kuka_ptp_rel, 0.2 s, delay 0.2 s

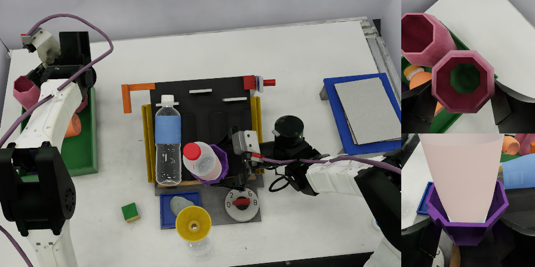R joints 26 106 41 49 -64 -22, 291 -1 106, -1 99 -12, 99 3 13, 76. L joints -4 128 108 -30 -40 -37, 556 360 122, 54 61 -58, 75 -67 -1, 76. Camera 5 46 888, 43 -3 -90, -10 -99 -2

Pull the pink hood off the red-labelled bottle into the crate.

R: GRIP(35.4)
L: PTP_REL {A1 -0.03, A2 0.26, A3 -1.15, A4 1.17, A5 -0.14, A6 -0.05}
L: GRIP(34.4)
